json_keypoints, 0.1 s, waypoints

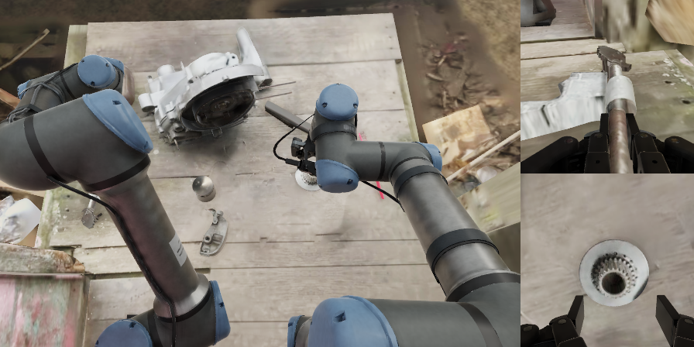R 439 -145 85, 0 0 -100, 26 97 0, 64. L 422 442 22, -91 11 -41, 12 99 0, 17. Camera 72 1 979, 35 0 -94, 0 -100 0
{"right": {"points": [438.7, -144.5, 204.6, 428.0, -185.1, 84.6, 449.7, -104.0, 84.6]}, "left": {"points": [530.7, 429.7, 71.1, 423.9, 460.7, 22.3, 419.6, 424.1, 22.5]}}

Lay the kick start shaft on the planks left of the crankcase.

{"right": {"points": [436.4, -145.2, 189.7, 425.4, -186.1, 69.9, 447.0, -104.9, 69.6]}, "left": {"points": [531.4, 429.8, 74.1, 426.0, 470.7, 25.0, 419.4, 414.8, 24.9]}}
